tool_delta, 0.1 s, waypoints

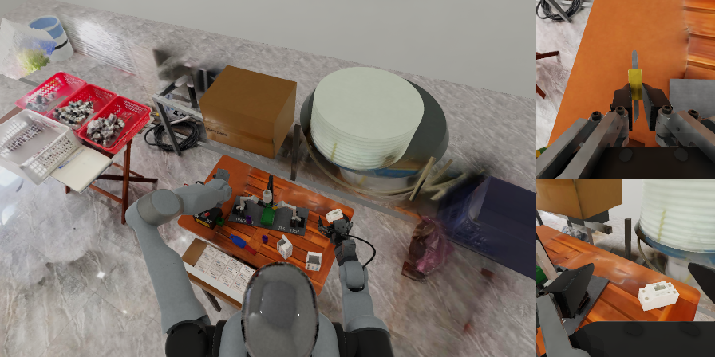R 238 1194 645, -12 26 96, 99 -1 12, 98. L -236 1246 808, -7 83 56, 97 18 -14, 14. Camera 1338, -2 82 57, 100 2 0

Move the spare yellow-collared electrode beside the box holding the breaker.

L482521464499500500486
